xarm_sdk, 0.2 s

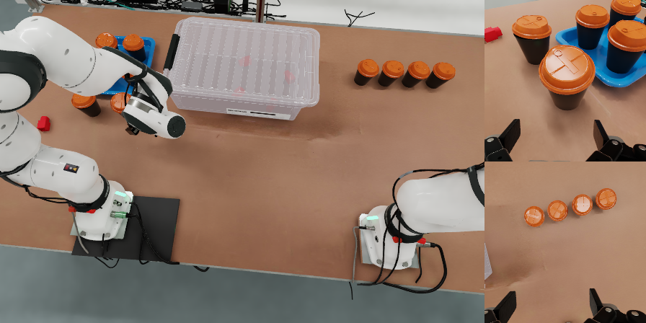R 529 -591 527, -4 0 -100, -15 -99 1, 89. L 327 464 83, 41 67 -62, 85 -52 0, 89. Camera -202 -2 1038, 37 2 -93, 9 -100 1
right.set_servo_cartesian([528.6, -591.4, 527.2, 179.4, 2.0, -8.6])
right.set_gripper_position(845)
left.set_servo_cartesian([326.9, 463.5, 82.5, -180.0, -51.7, 58.5])
left.set_gripper_position(845)

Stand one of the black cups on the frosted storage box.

left.set_servo_cartesian([336.6, 462.6, 70.7, -180.5, -52.0, 59.4])
